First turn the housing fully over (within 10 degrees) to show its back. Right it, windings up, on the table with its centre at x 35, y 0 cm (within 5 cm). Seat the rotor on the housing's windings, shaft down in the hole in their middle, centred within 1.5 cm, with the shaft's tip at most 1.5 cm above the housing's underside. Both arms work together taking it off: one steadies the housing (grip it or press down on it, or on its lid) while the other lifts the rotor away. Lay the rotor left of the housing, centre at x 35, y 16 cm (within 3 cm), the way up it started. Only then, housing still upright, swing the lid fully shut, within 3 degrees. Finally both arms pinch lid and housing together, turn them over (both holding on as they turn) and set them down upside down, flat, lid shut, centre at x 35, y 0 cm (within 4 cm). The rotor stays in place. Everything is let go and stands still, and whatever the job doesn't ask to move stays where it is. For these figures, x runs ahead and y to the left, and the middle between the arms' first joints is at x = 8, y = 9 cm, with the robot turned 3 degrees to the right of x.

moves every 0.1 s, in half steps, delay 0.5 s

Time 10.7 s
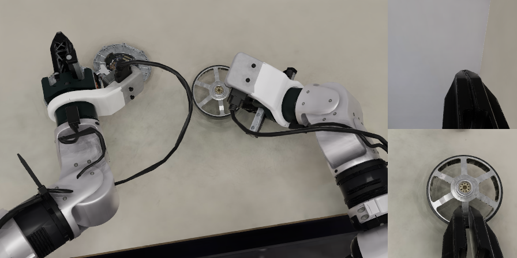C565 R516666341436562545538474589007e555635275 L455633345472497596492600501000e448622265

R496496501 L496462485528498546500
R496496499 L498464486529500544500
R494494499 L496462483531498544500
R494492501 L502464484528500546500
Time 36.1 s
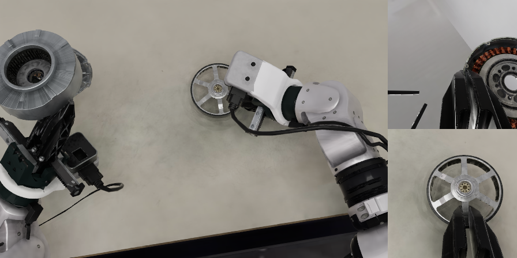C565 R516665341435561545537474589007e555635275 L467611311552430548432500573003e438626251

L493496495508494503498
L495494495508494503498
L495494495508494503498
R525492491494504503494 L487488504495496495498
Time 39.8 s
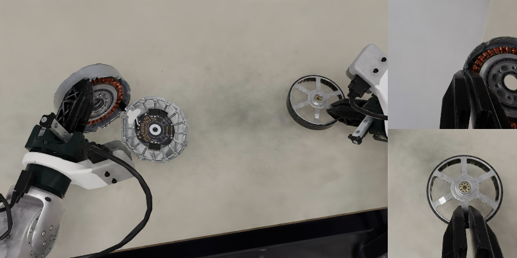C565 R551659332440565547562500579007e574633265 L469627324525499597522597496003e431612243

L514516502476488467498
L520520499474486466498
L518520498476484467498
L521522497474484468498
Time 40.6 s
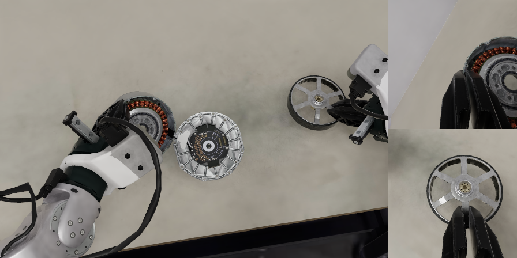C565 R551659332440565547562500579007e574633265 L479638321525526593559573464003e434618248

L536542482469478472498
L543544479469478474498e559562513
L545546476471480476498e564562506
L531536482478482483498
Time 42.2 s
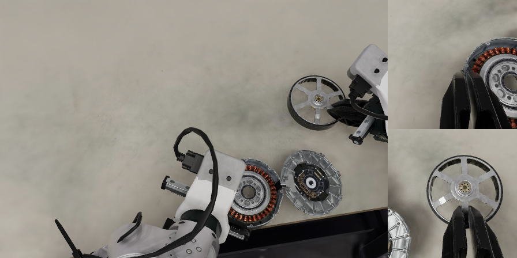C565 R551659332440565547562500579007e574633265 L511660305524561576593508464003e461644255

L518512486495496495498
L518514486494498497498
L515510490
L511506493
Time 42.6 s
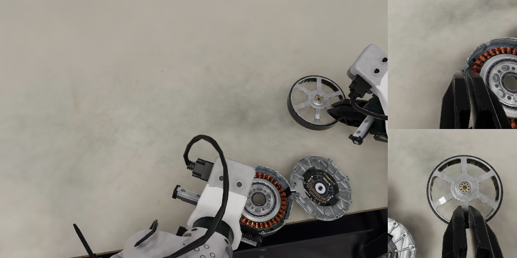C565 R551659332440565547562500579007e574633265 L514662303523563574594505466003e464646254

L507504495
L507504495
L509504493
L509504493
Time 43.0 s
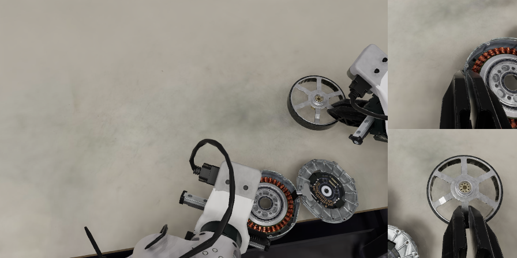C565 R551659332440565547562500579007e574633265 L516663302523564573595503468003e466647253

L507504495
L507504495
L509504493
L507504493
L507504495
L507504495
L507504495
L507502495
L509520493
L509538491496500498498
L509542491
L507534495
L509516495
L507510495
L507506495498500500519
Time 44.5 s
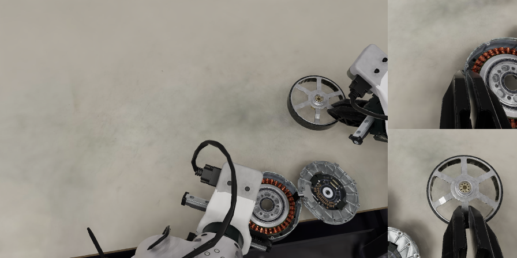C565 R551659332440565547562500579007e574633265 L517665301523564573595502468003e466647253

L507504493498500500520
L503508492498500502514
L503510490
L503510490
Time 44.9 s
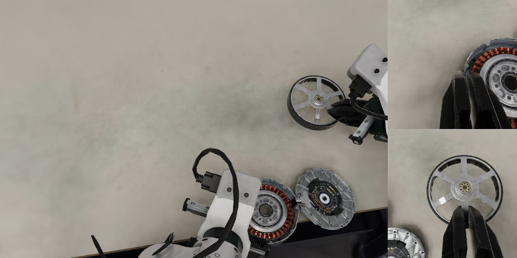C565 R551659332440565547562500579007e574633265 L517670301523565573595502468003e466648251

L503510490
L503510490
R485494474500492500494 L503510490
R468490448498482502494 L503510490
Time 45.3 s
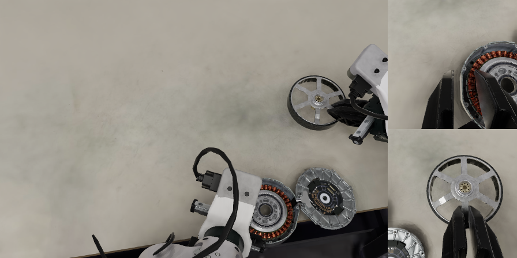C565 R551659332440565547562500579007e574633265 L518669302524564573595501468021e466648251

R466486451500482502494 L503510490
R464484451502480502494 L502502486496506501500
R463486441500478500494 L500494484496510501500
R459488428500474500494 L496488481496514503500
R468486452502482502494 L498494484494510503500
R470488450502484500494 L488490480494514503500
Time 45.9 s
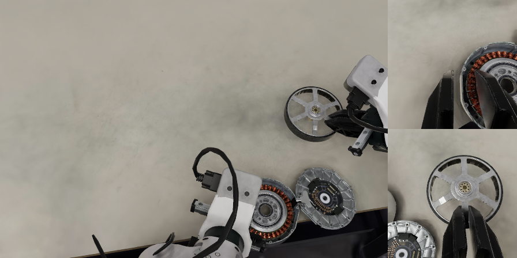C565 R549659326438565543557501582007e576634262 L518669302524564573595501468021e466648251

R469490442500482498494 L479486475494520503500
R461492427498478498494 L473478470494526503500
R472492450500486500494 L485486476494518501500
R472500448500486498494 L479488473494520501500
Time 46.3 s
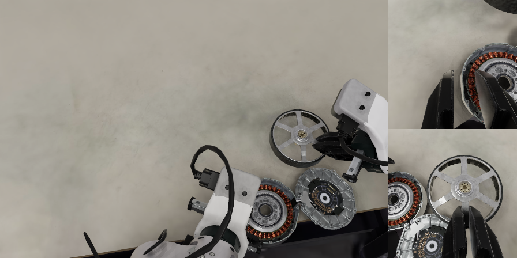C565 R543657316433565534546501589007e578635257 L517666301527564572593501464021e464647252

R475506446501484496494 L469492474494522501500
R473510442501482494494 L465490473496524503500
R476508451501486496494 L477492475496520501500
R486512470500492498494 L477496477494518501500
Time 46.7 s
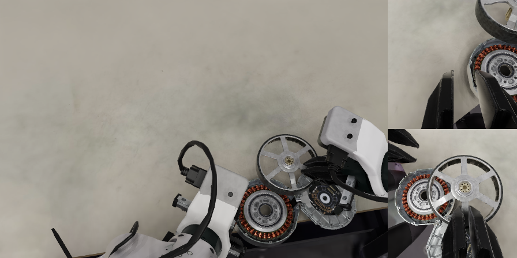C565 R538656306430566527536500593007e580636252 L513662299533565569589502455021e458644253

R494512487 L474500481494516501500
R499514496 L474504483494512501500
R498512498 L480506483494510501500
R500514500 L481508488496508501500
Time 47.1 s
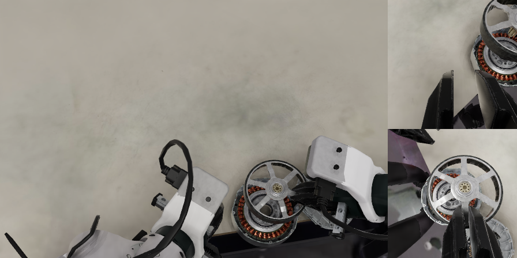C565 R534656297429568521527499596007e581636248 L507658295540566564583502445021e451640252

R500514500 L481508490496508503500
R500514500 L479510491496506503500
R502512500 L477510491496504503500
R502512500 L481510494
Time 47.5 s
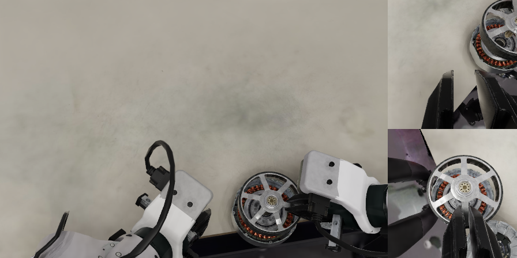C565 R532657295429568519524498597007e581637247 L504656293546566559578502437021e445637251

R504510501 L484512496
R502510500 L488514498496498503500
R504508501 L488516498496498503500
R504508501 L488516498496498503500
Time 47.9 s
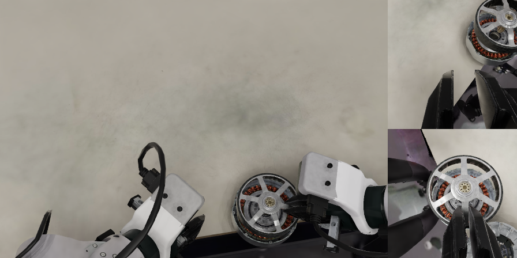C565 R532658294428567518523499597007e581637246 L502655290550566555573501432021e443635249

R504508501 L488514498496496503500
R504508501 L488516498495496505500
R504508501 L490516499493496505500
R502506502 L490516499494496503500
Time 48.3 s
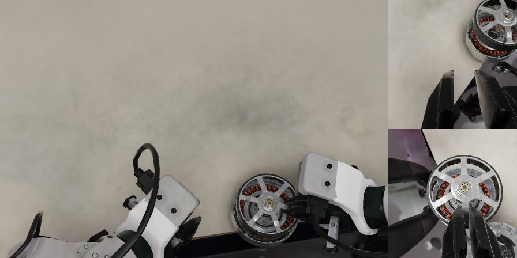C565 R532658294428567518523499597007e581637246 L501655290552566554572501431021e441634248

R500504500 L493518495494498503500
L493518495494498503500
L492516497494498503500
L493516495494498503500
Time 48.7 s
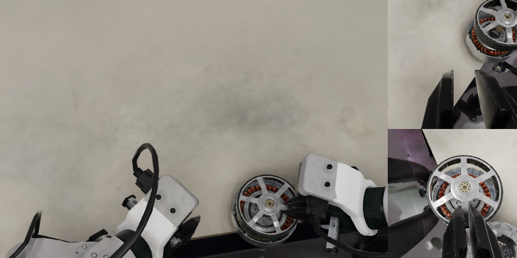C565 R532659294428567518524499597007e581637246 L501654290551566555572502431021e441634248

L492516497494498503500
R500506502 L490518497494496503500
R502512502 L490518497494496503500
R502512502 L490518497494496503500
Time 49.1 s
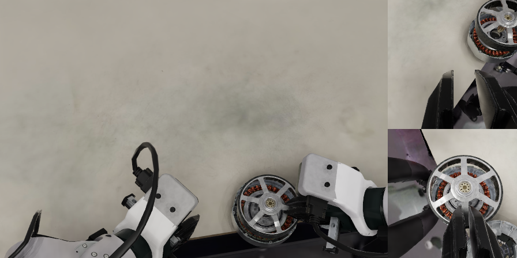C565 R532659294429568519525499597007e581638246 L500654290551566555572502431021e441634248

R502510502 L492516497494498503500
R500506502 L493516495494498503500
R500506502 L494514497
L494512497
L494512497
R500506500 L494512497
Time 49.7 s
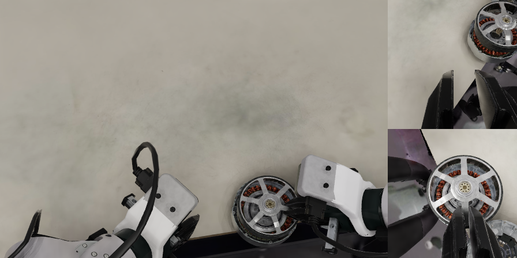C565 R532661295429568519525499597007e580638245 L500655290551566555572502431021e441634248

R500508500 L494510497
R500512500 L496510498
R500512500 L494510497
R500516500 L494510499
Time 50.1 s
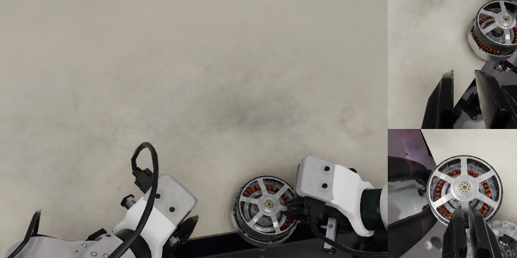C565 R532661295429568519525499597007e580638245 L500655290551567555572501431021e441634248

R500516500 L496510498
R500512500 L494510499
R500504500 L496510498
L496510498
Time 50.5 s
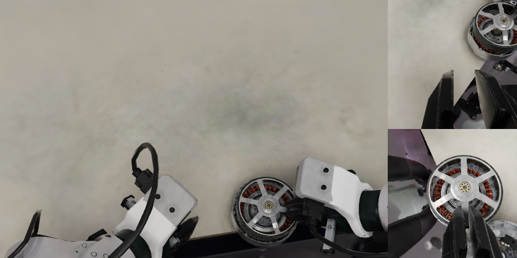C565 R532663295429568519525499597007e580639245 L500655290551567554572501431021e441634248

L494510497
L496510498
L496510498
L494510497
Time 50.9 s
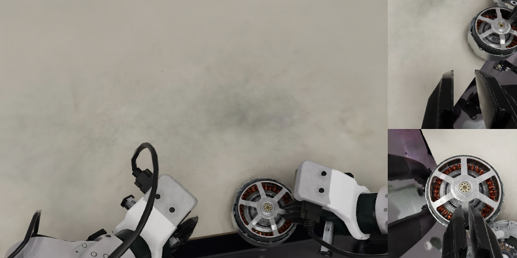C565 R532665295429568519525499597007e580639244 L500655290551567554572501431021e441634248

L496510498
L496510499
L496510498
L496510498
L496510498
L496510498
L496510498
R500504500 L496510498
R500508500 L496510498
R500510500 L496510498
R500512500 L496510498
R502508500 L496510498
R502504500 L496510498
R502504500498502498514 L496510498
R502504500498502498511 L496510498
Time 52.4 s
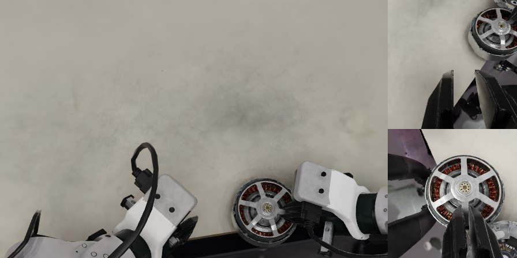C565 R532666295429568519524499597007e580639244 L500655290550567555573501431021e441634248

R502504500498502498508 L496508498
L496508498
L496508499
L496508499
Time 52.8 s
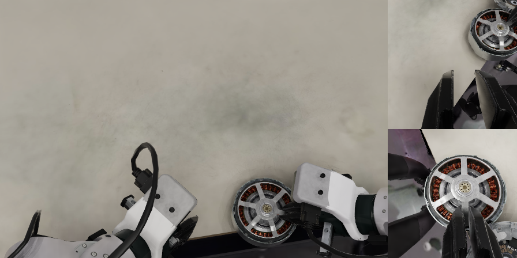C565 R532666295429567519524499597008e579640244 L500655290550567554573501431021e441634248

R504488502502502500500 L496508499
R508476503502504502500 L498506500
R527466511503510506500 L496506499
R544466518503514510500 L498506498
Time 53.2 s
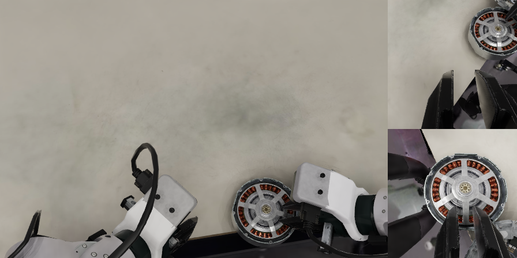C565 R532667295429568519525500597016e579640244 L500656290550567554573501431021e441634248

R560482522500516512493 L522512505498500498500
R571498527501520510493 L547520510
R560504522501516508495 L549522510498502498500
R548516516499516508489 L551526512
R541530513499518508490 L559528513500500500500
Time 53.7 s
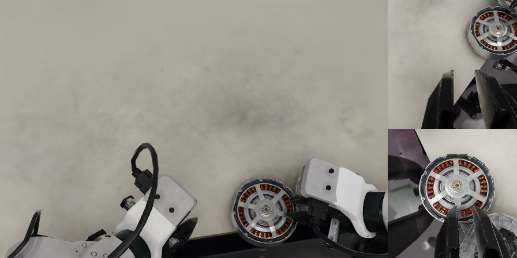C565 R535664296430567523529497596016e580639243 L500656290550568554573501431021e442635248

R539536511497518506500 L567526514
R531528510499514504500 L543524511500500502500
R519512506500508500500 L535520510
R510506501 L533518508501502504500
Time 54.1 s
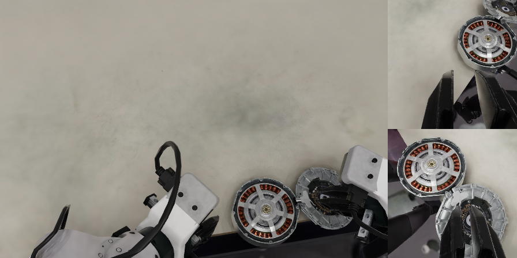C565 R546664300430564531539498592005e581638240 L507657291553566553571499430021e447638251

R506502499 L536514505
R504500499 L528514505
R504500501 L524512503
R504500501 L520510503502502502500
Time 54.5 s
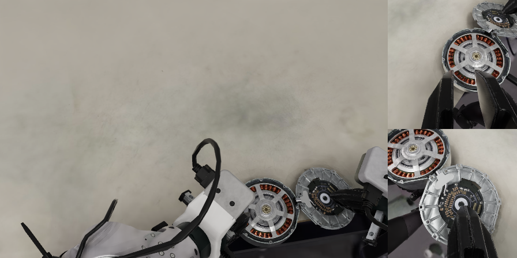C565 R551669302430562536546501589000e580640239 L517661293554566553571498430021e455641255

R504500501 L520508503
R504500501 L518506502
R504500501 L520506501
R504500501 L518506500
